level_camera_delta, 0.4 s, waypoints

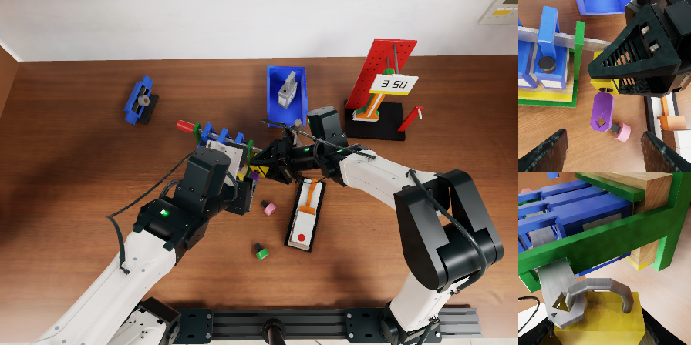R -5 687 294, -90 43 3, 41 88 -25, 44. L -43 628 232, 38 74 55, 91 -23 -34, 53. Camera 790, -1 93 37, 100 1 0

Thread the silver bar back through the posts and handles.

R501499497485506531487 L502503499501501501501
